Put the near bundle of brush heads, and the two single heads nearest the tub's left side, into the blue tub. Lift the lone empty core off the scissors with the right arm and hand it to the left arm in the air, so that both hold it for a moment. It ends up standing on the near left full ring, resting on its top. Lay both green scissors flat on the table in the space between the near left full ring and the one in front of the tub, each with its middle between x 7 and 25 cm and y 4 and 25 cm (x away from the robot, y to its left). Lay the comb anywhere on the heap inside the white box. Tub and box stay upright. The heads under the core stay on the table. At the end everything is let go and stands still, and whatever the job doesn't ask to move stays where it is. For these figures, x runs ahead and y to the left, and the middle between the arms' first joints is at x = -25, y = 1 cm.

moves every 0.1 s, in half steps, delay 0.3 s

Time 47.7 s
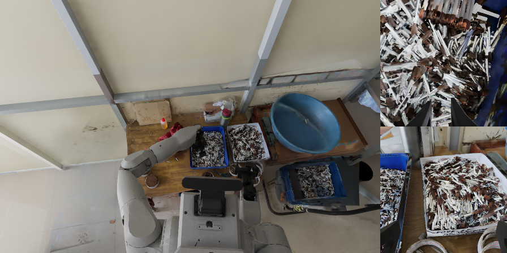C561 R581818364509536593600497491090e563807205 L512845392507598480404501472019e425772337

hold
L496480500
L492462498
L473444496504496502500
L453432497509488504500
L417450489512482508500e407458482
L387474481514478509500e391460468
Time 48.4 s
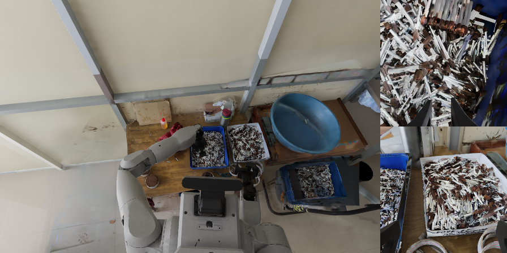C561 R581818364509536593600497491090e563807205 L512842391507598479404501473019e423771337

L371512478514474509500
L367540476515472510500
L384576473514472509500
L405602468512474508500
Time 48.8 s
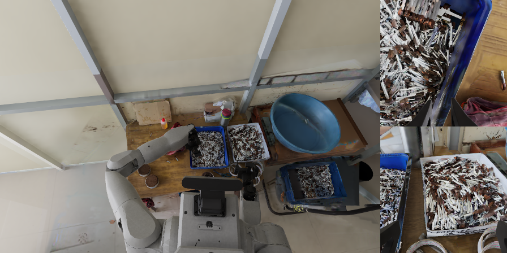C561 R581818364509536593600497491090e563807205 L499833389506599489408501462019e408765333

L435588473506484505500
L460562477501492503500
L482526491
L495502506
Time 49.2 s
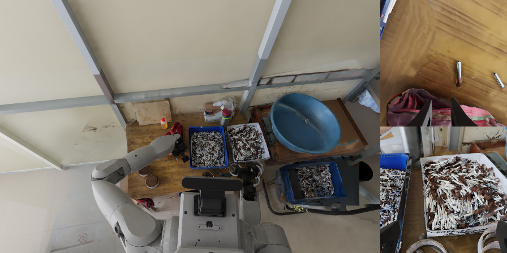C561 R581818364509536593600497491090e563807205 L477847387501600500417501445019e394766322

L499496506
L501496503
hold
hold
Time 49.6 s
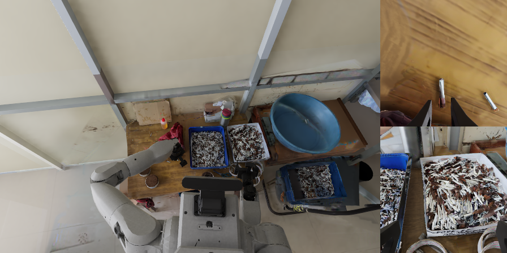C561 R581818364509536593600497491090e563807205 L474853384501600499417500444019e392768319

L499504502500492500500
L496510503500484500500
L498518499500476500500
L498526495498472499500
L500530491498482499500
L504528491498494499500
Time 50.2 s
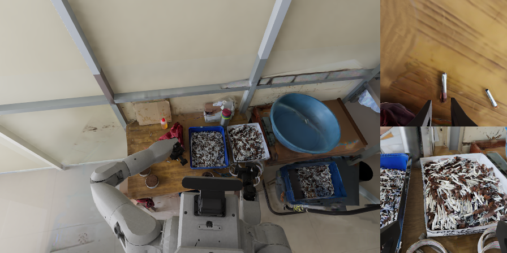C561 R581818364509536593600497491090e563807205 L473853386501600501422501437019e393768319

L505522494
L504516497
L502514496
L502514496
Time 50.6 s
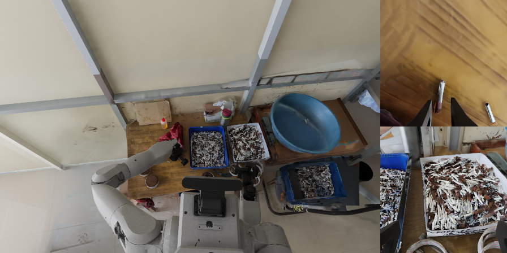C561 R581818364509536593600497491090e563807205 L473857385501600500429501429019e393770318

L502510496499500502481
L503508495499500502481
L504504495498500499492
L503504495
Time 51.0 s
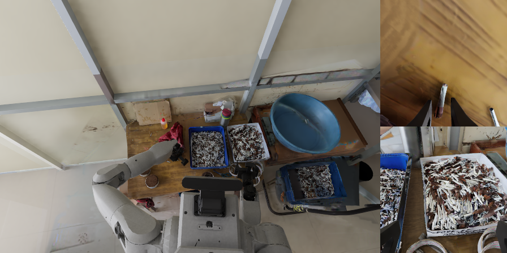C561 R581818364509536593600497491090e563807205 L473859386501600501430501429013e394771318

L501504494
L501504494
L500494496
L500486496
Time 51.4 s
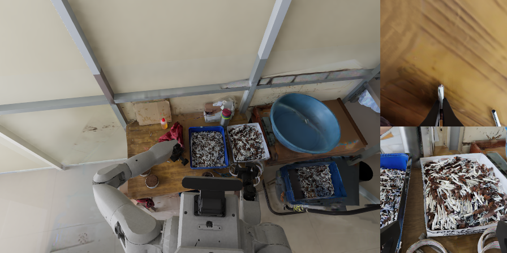C561 R581818364509536593600497491090e563807205 L473859386501600501430501429003e394771318

L500472496
L500462500
L496464503
L494466508
L494480504
L495492502
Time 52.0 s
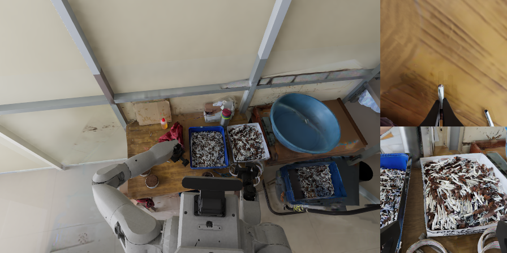C561 R581818364509536593600497491090e563807205 L474856384501600499429501429003e394770318

L496496500
L496496500
L496496500
L496496500
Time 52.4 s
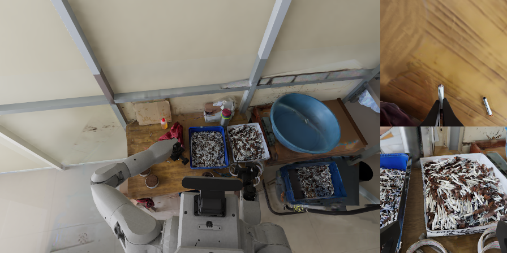C561 R581818364509536593600497491090e563807205 L474853384501600500429501429003e393769318

L497496501
hold
hold
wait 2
L510484503
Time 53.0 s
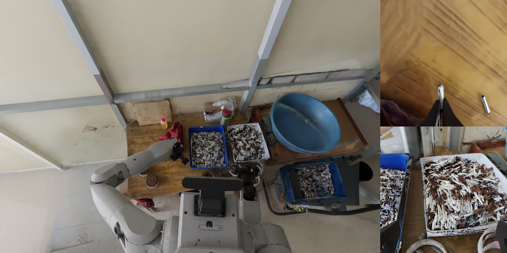C561 R581818364509536593600497491090e563807205 L474853384501600500430501429003e392769318

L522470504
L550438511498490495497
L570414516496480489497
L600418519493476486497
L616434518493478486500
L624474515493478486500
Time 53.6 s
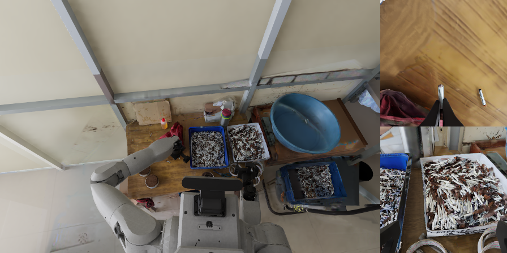C561 R581818364509536593600497491090e563807205 L477845385502600498434499425002e394768320

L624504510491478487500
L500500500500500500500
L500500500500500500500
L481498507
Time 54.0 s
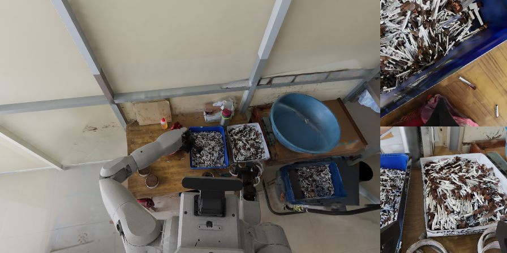C561 R581818364509536593600497491090e563807205 L498833390512599495449502414000e403769327

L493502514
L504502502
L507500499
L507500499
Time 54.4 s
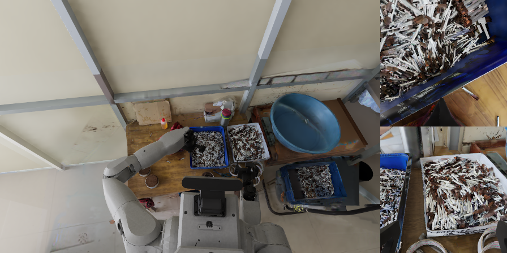C561 R581818364509536593600497491090e563807205 L499834390512599494451501413000e406771328

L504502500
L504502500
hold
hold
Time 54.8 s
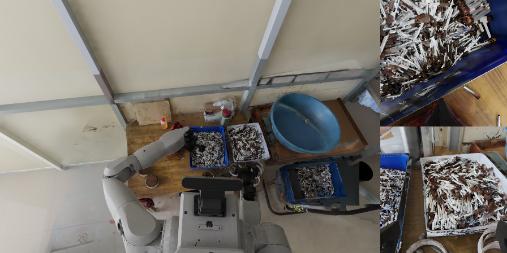C561 R581818364509536593600497491090e563807205 L499834390513599494451501413000e407771328

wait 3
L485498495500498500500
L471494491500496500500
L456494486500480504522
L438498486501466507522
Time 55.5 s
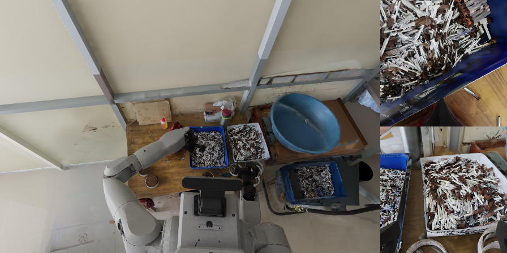C561 R581818364509536593600497491090e563807205 L500833390513599494451501413000e406771328

L444514487501464507517
L454532489501466507500
L467550491500456509500
L473560487499446511500
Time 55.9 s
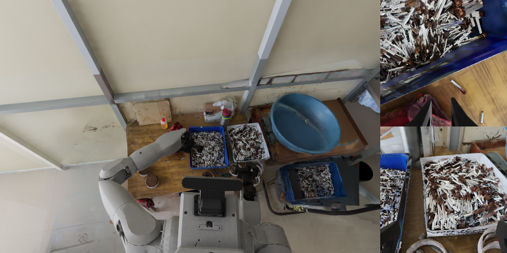C561 R581818364509536593600497491090e563807205 L493832387511599496464500407019e402771325

L475568488499444506500
L479572488501446498500
L484564488498466504500e569628398
L484566481497474512500e581622406
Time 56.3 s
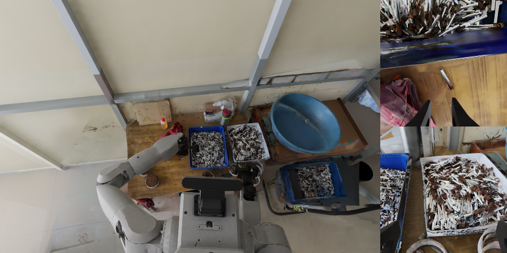C561 R581818364509536593600497491090e563807205 L486841386505600499496500400020e400775319

L491562472493480510500e569598425
L494554471492484507500e550570442
L498540472492490503500e529540463
L503520479
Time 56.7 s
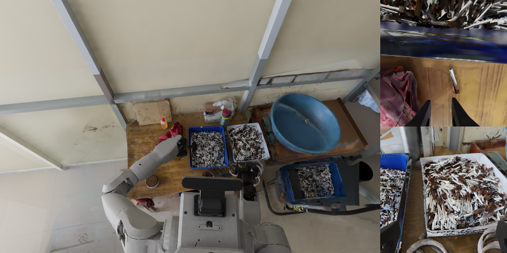C561 R581818364509536593600497491090e563807205 L483846388503600504513503401020e405786310

L503502495
L497494505
L498496504
L497498501
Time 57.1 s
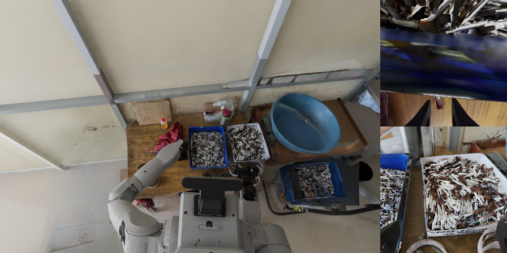C561 R581818364509536593600497491090e563807205 L483854383500600499517499402020e411794304

hold
L493510501
L488524501
L491528500500498500500
L494534495
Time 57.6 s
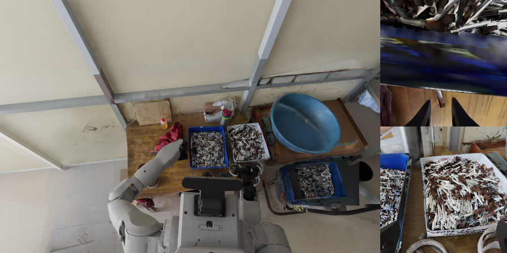C561 R581818364509536593600497491090e563807205 L483853384501600500518499402020e411794303

L500524496e522524477
L505518498e526524479
L510518494
L511520487
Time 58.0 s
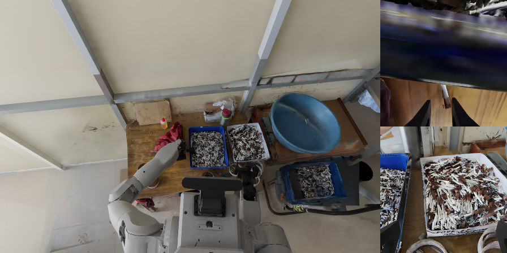C561 R581818364509536593600497491090e563807205 L480857385500600500520500402020e411795302

L505512494498500499479
L502512492498500499479e508510488
L500512491500500500491e507508490
L503514488
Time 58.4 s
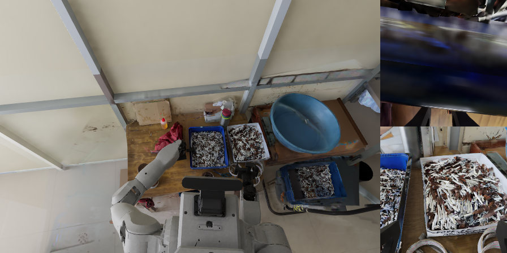C561 R581818364509536593600497491090e563807205 L481858386501600501520500402014e414798300

L504508491
L502504496
L502494496
L502486496
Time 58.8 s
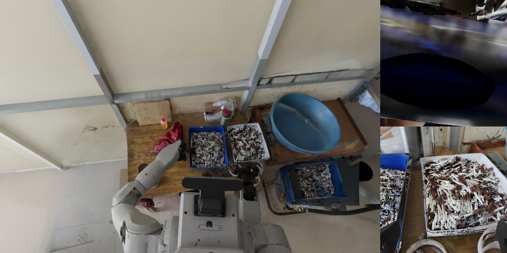C561 R581818364509536593600497491090e563807205 L481859385500600501520501402000e415799299

L501472498
L500462500e496498503
L494462508e499498502
L496470509
L500484500
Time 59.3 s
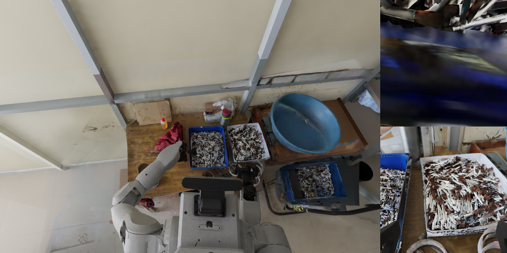C561 R581818364509536593600497491090e563807205 L482857383501600499519499402000e415799299

L499494497
L495498502
L494498504
L494496504
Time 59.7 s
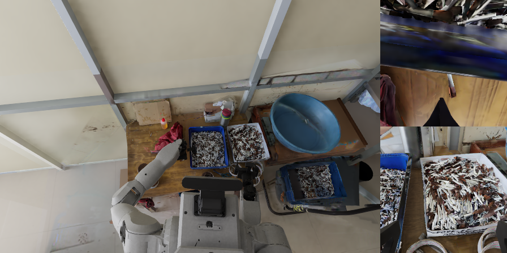C561 R581818364509536593600497491090e563807205 L482852384501600500519500402000e414798299

L496496503
hold
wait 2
L503496499502496492520
L508492497504492482520
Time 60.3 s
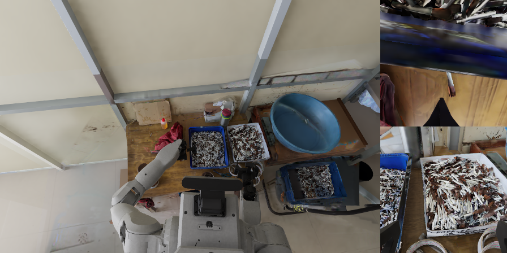C561 R581818364509536593600497491090e563807205 L482852384501600500519500402000e414798299

L512496493505482480516
L517506484504474487500
L522512482503478490500e560550440
L535518477500486487500e561542447
L530516479496496489500
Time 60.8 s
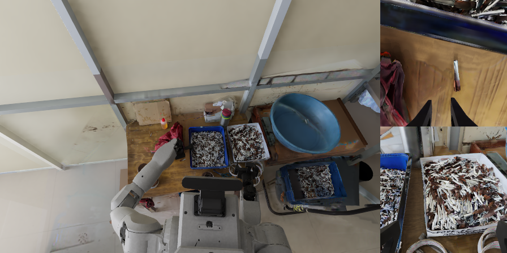C561 R581818364509536593600497491090e563807205 L480850386509599504529501404018e415801294

L513508491
L504498502
L499496506
L500498504
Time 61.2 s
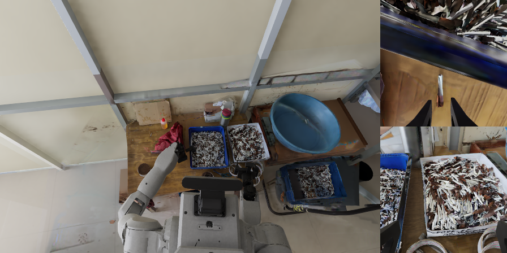C561 R581818364509536593600497491090e563807205 L485853382515599504537498407018e423807286

L500498504
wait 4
L502506501502502501500
L502512501502506501500
L503512499
L501514498498506499500e526512488
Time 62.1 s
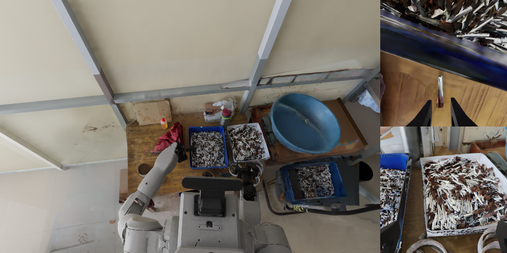C561 R581818364509536593600497491090e563807205 L485852382515599505537499407018e423807286

L501516498498506499500e531514486
L509516491
L514520485496504498500
L507520490
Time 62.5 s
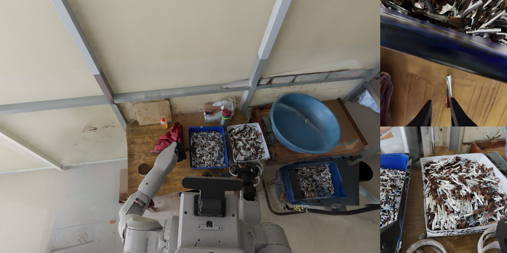C561 R581818364509536593600497491090e563807205 L483853385514599507534502406018e425808285

L503518493e526510488
L504518495e531512486
L509520491
L510520489
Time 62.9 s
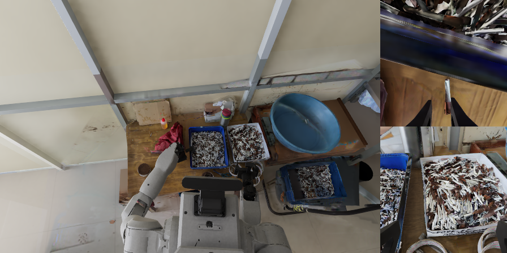C561 R581818364509536593600497491090e563807205 L484856384515599506532501405018e428809284

L504518491
L503522493e526510488
L500500500
L500500500500500500500
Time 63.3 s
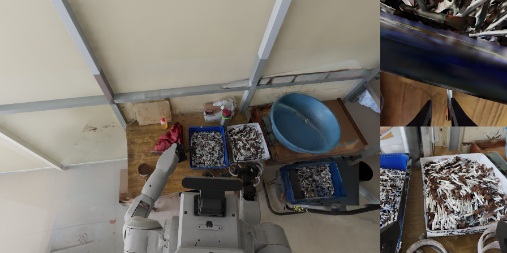C561 R581818364509536593600497491090e563807205 L484858384515599506532501405018e432811282

hold
L497504496
L498506495
L498506495e499500497
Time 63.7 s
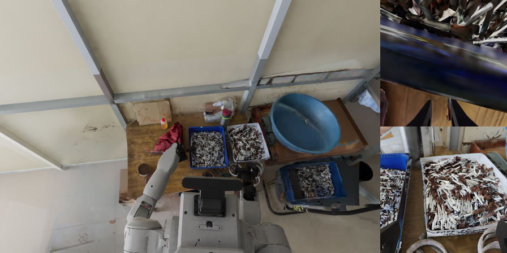C561 R581818364509536593600497491090e563807205 L485858385516598507532502405018e434811282

L499506497500500500481
L499506497500500500481
L498504499499500502492
L499504497
hold
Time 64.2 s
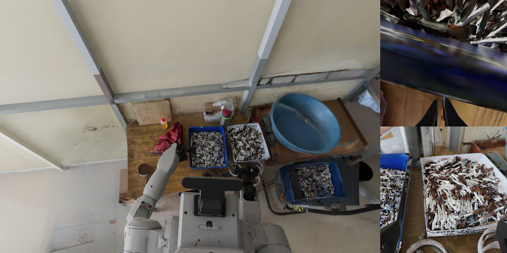C561 R581818364509536593600497491090e563807205 L485858385517598507532502405004e434811281

hold
L500488500
L500480500
L500468500
L503460504e503500504
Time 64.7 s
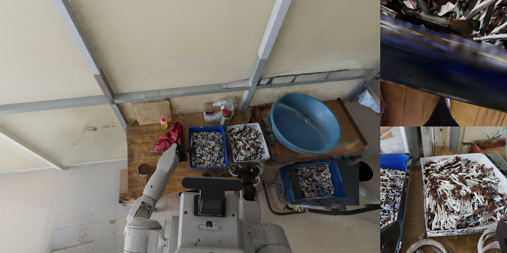C561 R581818364509536593600497491090e563807205 L484859385516599507532502405000e434811281

L503462504e507502503
L505470503
L511482501
L509492500
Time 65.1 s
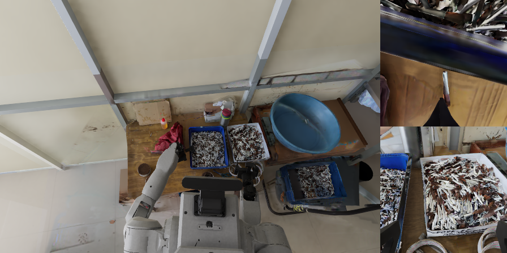C561 R581818364509536593600497491090e563807205 L483854385514599507532502405000e433811282

L506494501
L504496500
L504496500
L504496500
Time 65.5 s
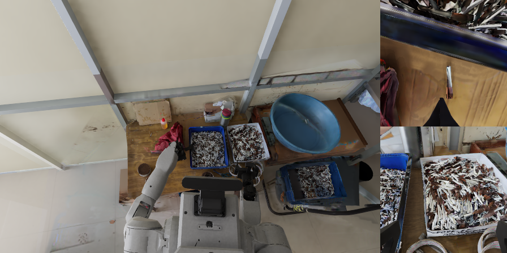C561 R581818364509536593600497491090e563807205 L483852385515599507532502405000e433811282

L504496500
L504498500
hold
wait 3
L505510498501508494526
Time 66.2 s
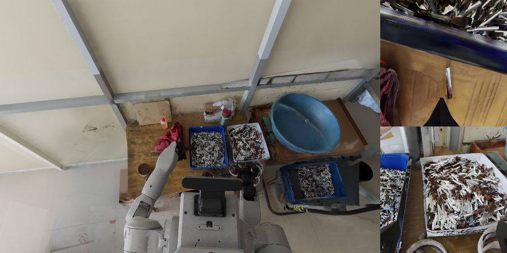C561 R581818364509536593600497491090e563807205 L483851385515599507532502405000e433811282

L511518496500516487526
L513524495501520485520
L507530495500520487500
L504520495501512494500
L500508500
L496502503
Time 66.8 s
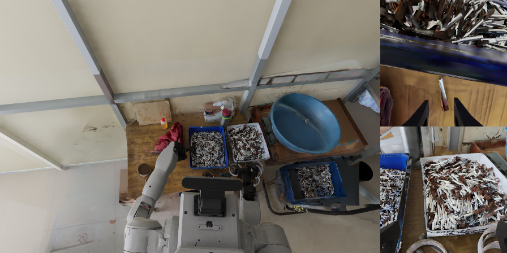C561 R581818364509536593600497491090e563807205 L486853384524597504521499402024e434811281

L498500504
L498502504
hold
hold
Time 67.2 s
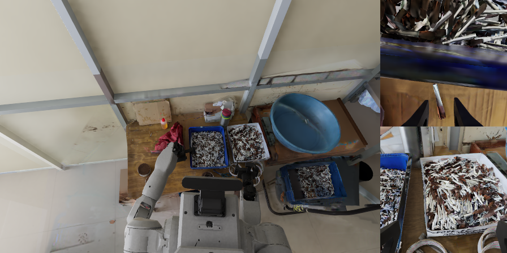C561 R581818364509536593600497491090e563807205 L486855383526596503517498401024e435812281

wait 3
L500506500
L500512500
L500508500
L501510498
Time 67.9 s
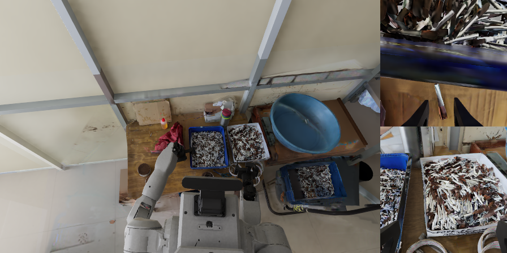C561 R581818364509536593600497491090e563807205 L486856384526596504517499402024e435812281

L500512500e485496504
L500510500e482494505
L497512496
L489512504
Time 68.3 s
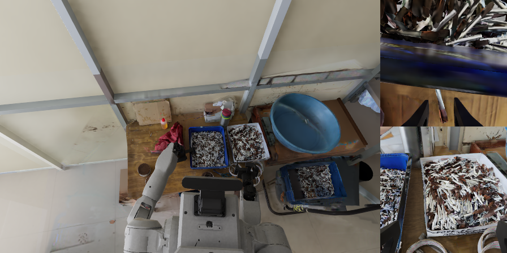C561 R581818364509536593600497491090e563807205 L487857384526596504518500402024e435812280

L490512506
L491516505
L491520505
L500500500500500500500
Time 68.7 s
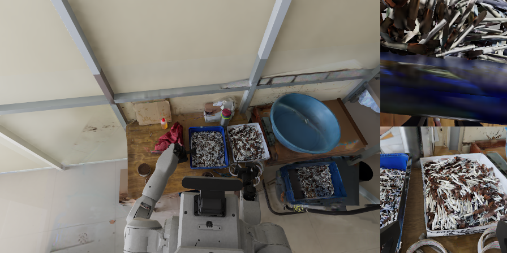C561 R581818364509536593600497491090e563807205 L489859383528596503517498401024e434812280

L500500500
hold
hold
L497502501
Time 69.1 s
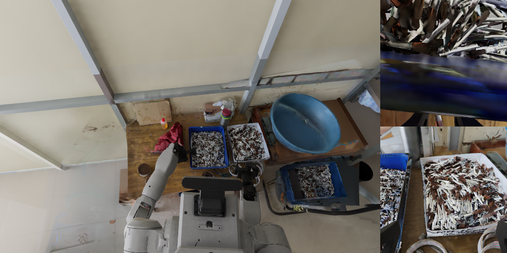C561 R581818364509536593600497491090e563807205 L488859383528596503517498401024e434812281

L497504501
L497504501
L497504501500500500475
L497504501500500500475
L500504496498502499488
L502504492
